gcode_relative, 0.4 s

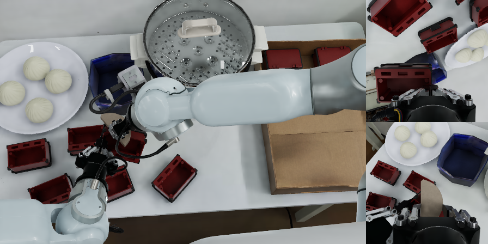R 463 135 206, 24 36 -90, 53 -83 -19, 45. L 454 185 177, 83 -3 -55, 23 93 29, 3. Camera 91 18 1094, 39 -3 -92, -8 -100 0

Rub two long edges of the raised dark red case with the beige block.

T1 G91 G1 X-0.4 Y-2.1 Z-2.0 A0.0 B0.0 C0.0 S0.0
T2 G91 G1 X-0.1 Y0.6 Z-0.9 A0.0 B0.0 C0.0 S0.0
